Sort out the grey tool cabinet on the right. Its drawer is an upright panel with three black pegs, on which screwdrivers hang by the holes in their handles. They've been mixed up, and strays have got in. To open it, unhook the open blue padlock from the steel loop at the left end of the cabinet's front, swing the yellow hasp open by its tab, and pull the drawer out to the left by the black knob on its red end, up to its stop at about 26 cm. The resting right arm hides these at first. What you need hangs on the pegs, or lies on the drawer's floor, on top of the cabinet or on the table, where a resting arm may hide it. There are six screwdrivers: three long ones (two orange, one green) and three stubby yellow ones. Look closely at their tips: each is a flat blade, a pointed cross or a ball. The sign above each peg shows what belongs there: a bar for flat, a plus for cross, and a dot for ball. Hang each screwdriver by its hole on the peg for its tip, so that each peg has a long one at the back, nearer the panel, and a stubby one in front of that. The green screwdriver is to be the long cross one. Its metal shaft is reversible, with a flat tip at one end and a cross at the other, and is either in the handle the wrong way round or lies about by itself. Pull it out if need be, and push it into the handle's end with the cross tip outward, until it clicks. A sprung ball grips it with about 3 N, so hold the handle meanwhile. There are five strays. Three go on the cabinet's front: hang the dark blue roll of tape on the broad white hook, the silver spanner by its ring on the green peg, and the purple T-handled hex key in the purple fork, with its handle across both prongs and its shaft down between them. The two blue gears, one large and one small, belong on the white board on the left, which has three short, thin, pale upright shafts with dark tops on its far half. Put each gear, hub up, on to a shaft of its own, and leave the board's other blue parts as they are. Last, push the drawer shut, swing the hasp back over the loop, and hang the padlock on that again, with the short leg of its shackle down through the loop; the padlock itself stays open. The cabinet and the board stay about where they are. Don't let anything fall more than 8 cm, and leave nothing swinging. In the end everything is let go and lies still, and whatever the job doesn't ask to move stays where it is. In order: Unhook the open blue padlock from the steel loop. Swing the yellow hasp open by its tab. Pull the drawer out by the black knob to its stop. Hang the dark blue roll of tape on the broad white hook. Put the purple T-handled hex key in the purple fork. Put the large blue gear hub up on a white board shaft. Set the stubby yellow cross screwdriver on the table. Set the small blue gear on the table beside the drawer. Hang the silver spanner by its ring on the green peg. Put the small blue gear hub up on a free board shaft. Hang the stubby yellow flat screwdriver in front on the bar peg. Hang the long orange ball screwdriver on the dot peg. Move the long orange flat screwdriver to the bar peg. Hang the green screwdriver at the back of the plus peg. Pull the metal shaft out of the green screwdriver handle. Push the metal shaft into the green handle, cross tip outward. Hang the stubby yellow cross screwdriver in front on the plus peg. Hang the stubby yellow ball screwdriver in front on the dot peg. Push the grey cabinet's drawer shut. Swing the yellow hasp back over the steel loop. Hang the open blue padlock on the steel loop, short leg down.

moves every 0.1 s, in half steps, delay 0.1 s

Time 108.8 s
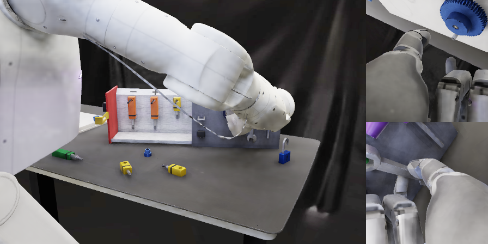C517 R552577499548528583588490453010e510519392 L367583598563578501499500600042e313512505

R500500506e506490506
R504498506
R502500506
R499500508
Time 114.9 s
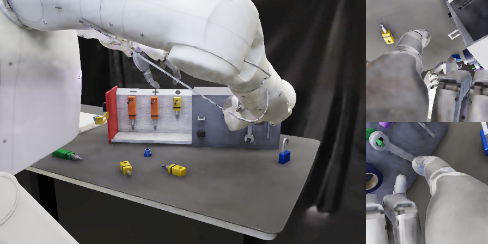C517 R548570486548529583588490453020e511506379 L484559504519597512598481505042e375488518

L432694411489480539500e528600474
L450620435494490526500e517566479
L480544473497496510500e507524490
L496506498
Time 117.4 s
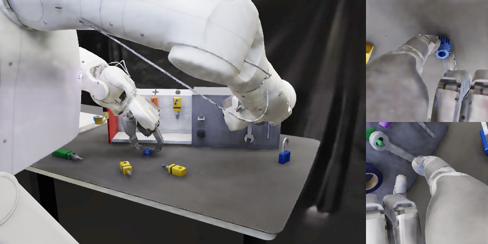C517 R548570486548529583588490453020e511506379 L473594491499600508599500515016e379508513

L500474502
L500472502
L500474502
L495472488
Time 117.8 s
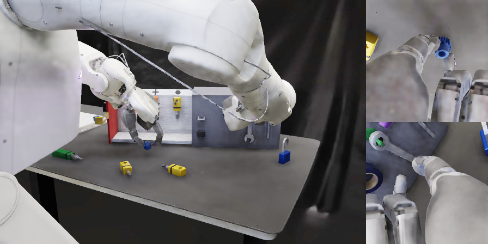C517 R548570486548529583588490453020e511506379 L473589491499600508599500515016e379506514

L488468475
L491482485
L498496498e494508500
Le496510500
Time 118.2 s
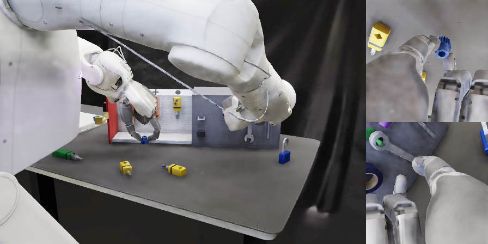C517 R548570486548529583588490453020e511506379 L472584488499600509599500515016e377504515

hold
hold
hold
L507486518502500496490e500486504
L524446562507502488490e495452516
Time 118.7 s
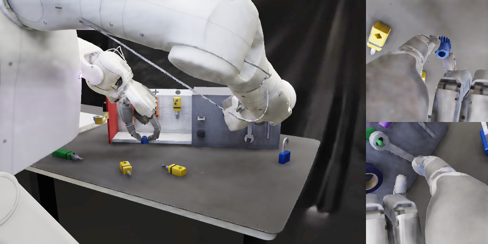C517 R548570486548529583588490453020e511506379 L472583489500600509599499515016e376501516

L541396607512502477490e489412521
L550354631516504469490e481386521
L546332627518506467490e475382512
L534344600518506471490e476400502
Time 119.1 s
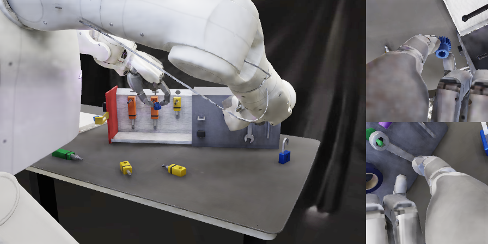C517 R548570486548529583588490453020e511506379 L481559511518597517597480511016e374486519

L516396561511504481490e482436499
L505458522505502492490e492476499
L500494504
hold
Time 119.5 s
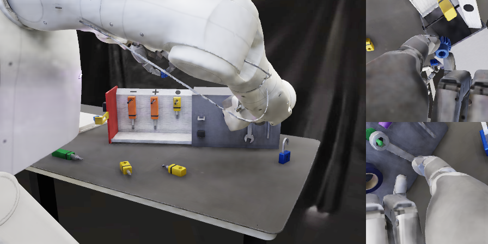C517 R548570486548529583588490453020e511506379 L484541522529593523595468507016e370474520

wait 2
L489508519498494502490e494500502
L451530571492476505490e474500506
L399556636485454509490e445500512
L342576684483436511490e421502513
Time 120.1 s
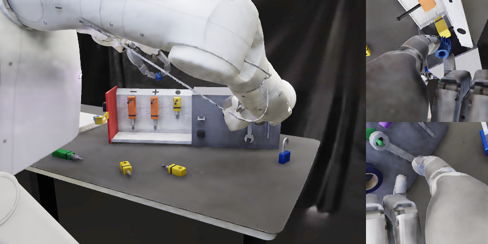C517 R548570486548529583588490453020e511506379 L473548537521595522593473526016e363474520

L286588705479420511490e405504510
L235594699477410511490e394506503
L337552608488448507490e436504500
L320552586490446505490e436504494
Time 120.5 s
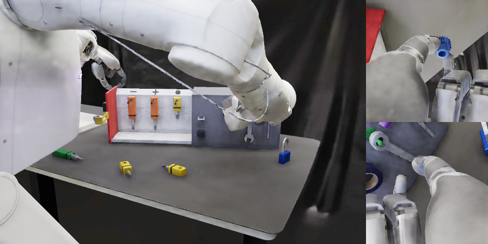C517 R548570486548529583588490453020e511506379 L429565573504599516568486572016e345475521

L221578604484416507490e409508486
L311550564490444505490e439506490
L333538533494452504490e447506487
L270554527490436505490e431508479
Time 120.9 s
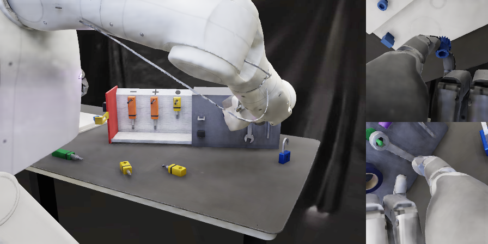C517 R548570486548529583588490453020e511506379 L389576588495600507532495594016e333476520

L281550512490440505490e435510478
L376526500496466502490e465506486
L454510499500488502490e488502495
L494500502
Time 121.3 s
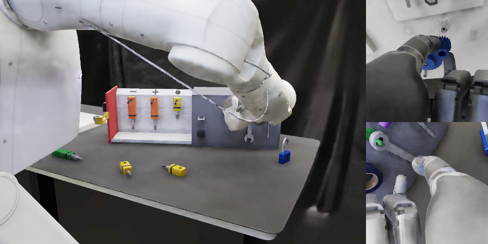C517 R548570486548529583588490453020e511506379 L352584590491600500499500600016e323478516

L500500500
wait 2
L498508500500500498490e500506500
L494524496e502514502
L494526494500500496490e502516502
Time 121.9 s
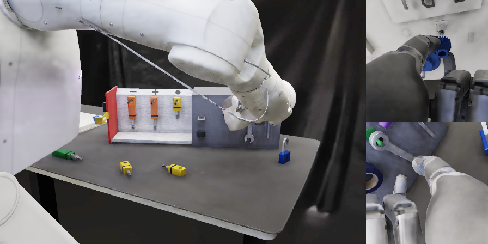C517 R548570486548529583588490453020e511506379 L352587590492600500499500600016e323478516

L498514496e502508502
hold
hold
hold
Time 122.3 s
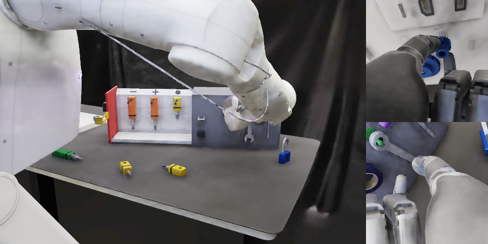C517 R548570486548529583588490453020e511506379 L352588589493600500499500600016e323480516

hold
L500502500
L500504500
hold
L502502500
L502502500
hold
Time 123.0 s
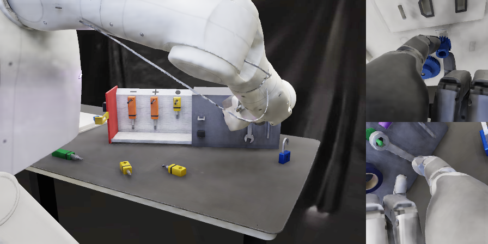C517 R548570486548529583588490453020e511506379 L352589589493600500499500600016e323480517

hold
L500502500
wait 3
L500502500
hold
L500502500
L500504500
L500504500
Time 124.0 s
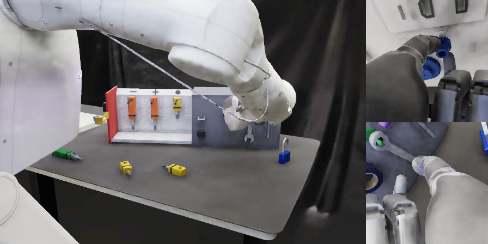C517 R548570486548529583588490453020e511506379 L352590589493600500499500600016e324481517

L500504500
L500504500
L500506500
L498508500
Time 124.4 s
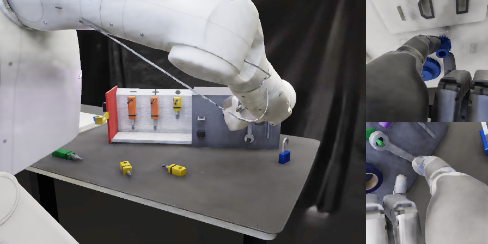C517 R548570486548529583588490453020e511506379 L352591589493600500499500600016e324481517

L498508500
L500508500
L500508500
L498508500
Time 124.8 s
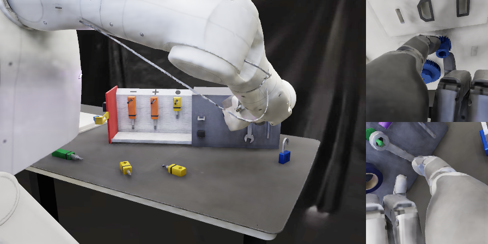C517 R548570486548529583588490453020e511506379 L352592589493600500499500600016e325482517

L498504500
L500502500
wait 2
L500498500500500500514
L500498500500500500514
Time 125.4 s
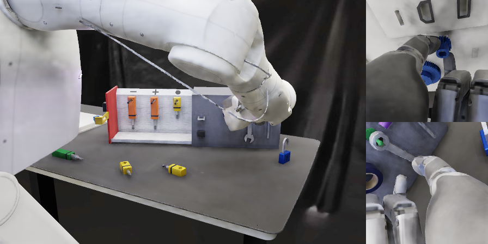C517 R548570486548529583588490453020e511506379 L352593589493600500499500600016e325482517

L500490500500500500511
L500480500
L498462500500500500512
L498448500500500500512
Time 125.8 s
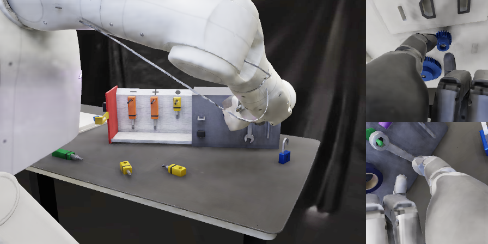C517 R548570486548529583588490453020e511506379 L352588589494600500499500600029e323480517

L500466502502500500505
L500492502
hold
hold
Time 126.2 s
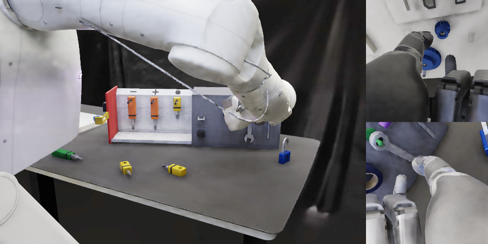C517 R548570486548529583588490453020e511506379 L352584589493600500499500600034e322477516

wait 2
L516496501500504500500e506498502
L558486504502516504500e519496509
L614474503503534508500e539496517
L661462496507546510500e557494522
L700450483513556515500e573492523
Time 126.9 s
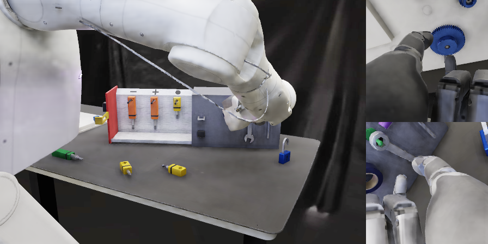C517 R548570486548529583588490453020e511506379 L374579589489599506522497598034e330476518

L731440465519564515500e585494522
L746430442523568514500e593496516
L748422420527566514500e600498510
L743412400533564510500e600500504
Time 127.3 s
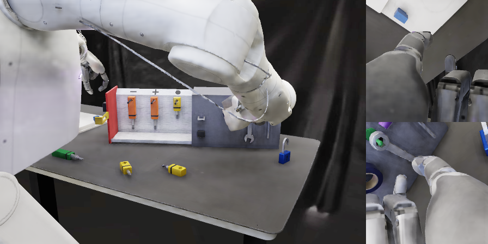C517 R548570486548529583588490453020e511506379 L426563578486594530566487574034e348475521

L728406383536560502500e596502496
L705404373534552498500e589504490
L670408375532544494500e579504487
L636418387527536492500e565504486
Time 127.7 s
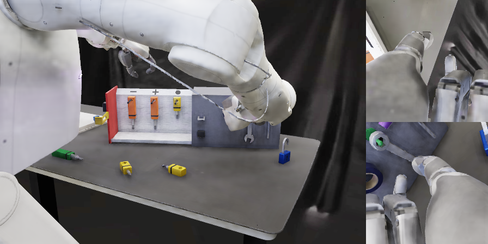C517 R548570486548529583588490453020e511506379 L466545555501584554587473540034e365476521

L594436412518524493500e547504487
L552462447510512495500e527502492
L517488481504504498500e508502497
hold
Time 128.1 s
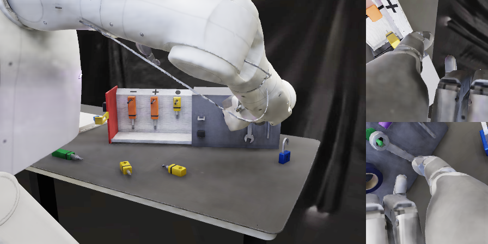C517 R548570486548529583588490453020e511506379 L484534540514577563591465523034e374477519

hold
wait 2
L507516490502506504500e508506499
L525558462505520514500e531522490
L539606426506538528500e557540480
